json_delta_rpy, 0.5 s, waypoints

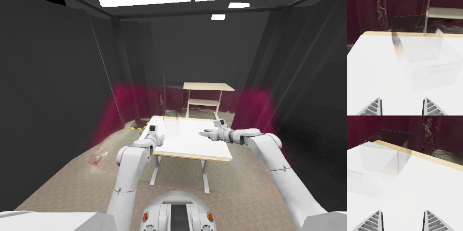R 478 -192 173, 76 40 -52, 47 -88 1, 49. L 443 133 166, 85 -6 -53, -7 -100 0, 50. Base. Camera -116 27 664, 87 0 -50, 0 -100 0

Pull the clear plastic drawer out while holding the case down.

{"right": {"position": {"x": -0.1, "y": 0.0, "z": -0.4}, "rotation": {"roll": -0.1, "pitch": 0.2, "yaw": -0.2}, "grip": 0.42}, "left": {"position": {"x": 0.7, "y": -0.3, "z": 0.4}, "rotation": {"roll": -0.2, "pitch": -0.1, "yaw": -0.1}}, "base": {"forward": 25.0, "left": -2.2, "turn_left": 0.5}}
